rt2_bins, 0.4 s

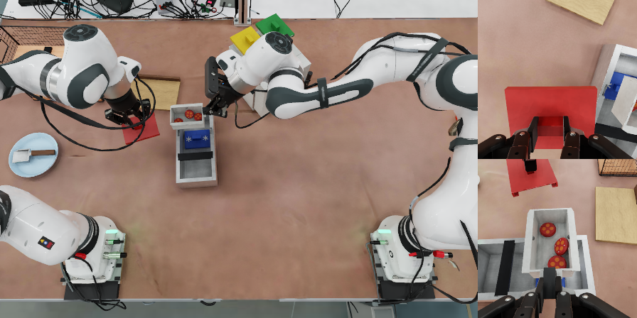R 393 125 206, -4 57 -82, 100 6 -1, 17. L 337 356 216, -10 -3 -99, 30 -95 0, 32. Camera -90 27 1044, 34 0 -94, 0 -100 0

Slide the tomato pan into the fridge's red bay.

0 127 128 128 128 128 128 255 129 117 127 127 128 128 254
